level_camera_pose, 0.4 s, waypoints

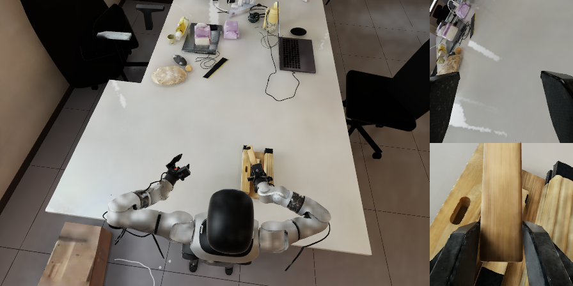R 204 943 433, -3 59 81, 95 -24 21, 26. L -103 902 455, 41 27 87, 49 74 -46, 51. Camera 1057, 2 86 52, 100 -3 0
R551736358497559581595476521026 L474726364541527587549574454051

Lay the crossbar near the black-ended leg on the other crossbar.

R553738356505567574600495498000 L474726364541527587549574454052
